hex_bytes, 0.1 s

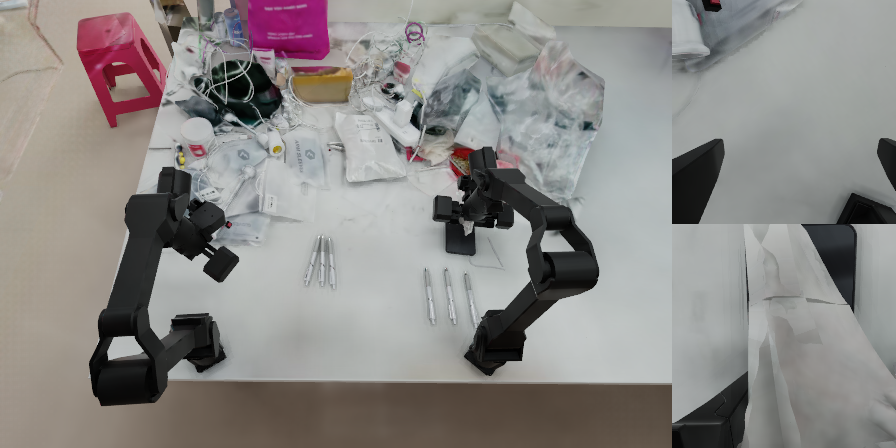R 342 859 517, 2 98 21, 99 0 -12, 42. L -264 766 372, 11 98 16, 81 1 -58, 86. Camera 913, 1 86 51, 100 -1 0

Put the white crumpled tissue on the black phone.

7EB81C86280080080080E800800800800800800008
